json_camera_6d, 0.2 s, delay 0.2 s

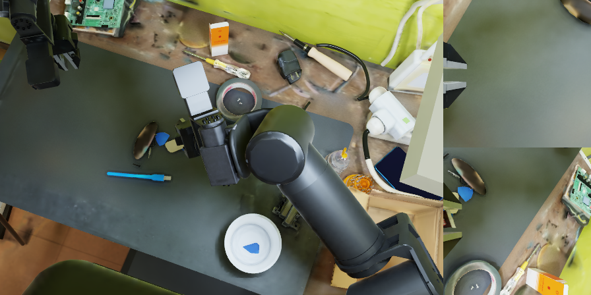R -57 -47 777, -26 -25 93, 92 -35 17, 26. L -323 -183 849, 0 27 96, -98 20 -5, 15. Camera 873, 0 -27 -96
{"right": {"position": [-0.057, -0.047, 0.777], "rotation": [-0.281, -0.906, -0.317, 0.923, -0.345, 0.169], "gripper": 0.026}, "left": {"position": [-0.323, -0.183, 0.849], "rotation": [0.209, 0.941, -0.267, -0.978, 0.201, -0.054], "gripper": 0.015}}

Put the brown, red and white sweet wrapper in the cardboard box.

{"right": {"position": [0.012, -0.027, 0.710], "rotation": [-0.213, -0.951, -0.222, 0.952, -0.253, 0.171], "gripper": 0.000}, "left": {"position": [-0.323, -0.183, 0.849], "rotation": [0.208, 0.941, -0.266, -0.978, 0.200, -0.054], "gripper": 0.017}}
